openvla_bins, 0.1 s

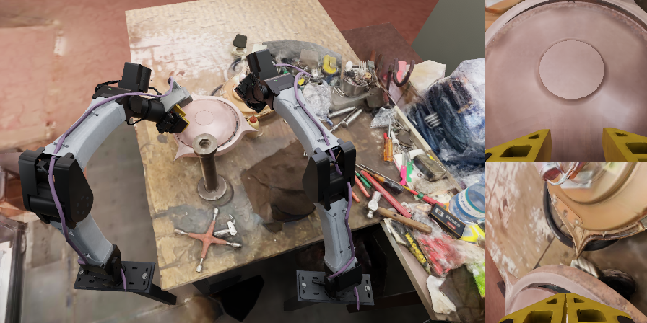R 5 -210 917, -35 -13 93, 65 68 34, 0. L -176 -127 862, 62 9 78, 46 76 -45, 32. Camera 874, 2 -50 -87

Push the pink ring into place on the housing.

127 127 131 128 128 128 0 128 128 128 128 128 128 87
